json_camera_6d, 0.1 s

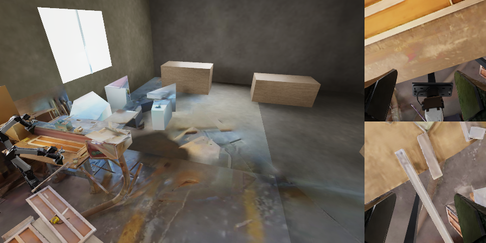R -1431 478 2109, 44 47 76, 71 33 -62, 87. L -1937 131 2304, 28 60 75, 82 27 -51, 87. Camera 1556, 0 -87 -50
{"right": {"position": [-1.431, 0.478, 2.109], "rotation": [0.544, -0.816, 0.193, 0.715, 0.331, -0.616], "gripper": 0.087}, "left": {"position": [-1.937, 0.131, 2.304], "rotation": [0.508, -0.755, 0.415, 0.815, 0.265, -0.514], "gripper": 0.087}}

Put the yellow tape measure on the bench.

{"right": {"position": [-1.424, 0.491, 2.088], "rotation": [0.553, -0.818, 0.161, 0.702, 0.353, -0.618], "gripper": 0.087}, "left": {"position": [-1.936, 0.131, 2.304], "rotation": [0.508, -0.755, 0.415, 0.815, 0.265, -0.515], "gripper": 0.087}}
